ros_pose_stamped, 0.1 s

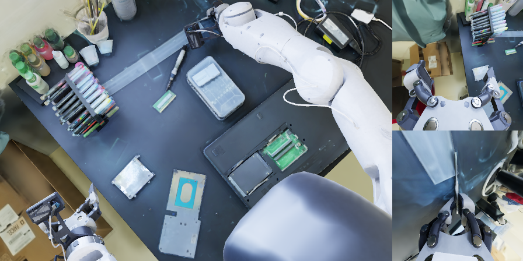R 641 -401 12, 54 -17 -82, 78 -25 57, 6. L 457 241 217, 80 -12 -59, -14 -99 1, 121. Camera 221 56 1264, 15 -14 -98, -67 -74 0
right_pose: {position: {x: 0.6406, y: -0.4012, z: 0.0117}, orientation: {x: 0.770, y: 0.564, z: 0.175, w: 0.240}}
right_gripper: {position: 0.0065}
left_pose: {position: {x: 0.4575, y: 0.2407, z: 0.2167}, orientation: {x: 0.891, y: -0.062, z: 0.449, w: 0.035}}
left_gripper: {position: 0.1206}

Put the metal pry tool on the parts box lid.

right_pose: {position: {x: 0.6298, y: -0.3996, z: 0.0070}, orientation: {x: 0.777, y: 0.570, z: 0.155, w: 0.215}}
right_gripper: {position: 0.0060}
